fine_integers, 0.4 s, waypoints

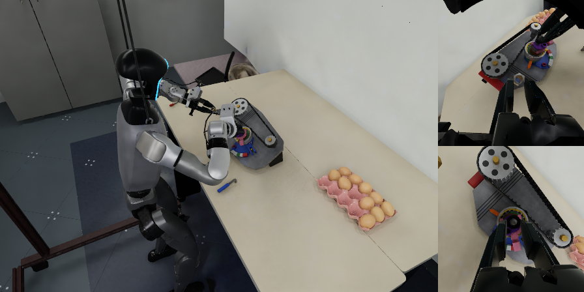R 339 -2 135, 66 51 -55, 73 -59 34, 21. L 286 139 146, 79 -50 -35, -61 -68 -40, 17. Camera -68 -805 863, 28 68 -67, 93 -38 0
33854,-158,13459,-22956,-13584,-14302,2075,28638,13881,14636,22124,-12167,17508,1690

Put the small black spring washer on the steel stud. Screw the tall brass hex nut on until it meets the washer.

34476,-161,12757,-22979,-13612,-14377,0,28619,13883,14633,22128,-12165,17495,0
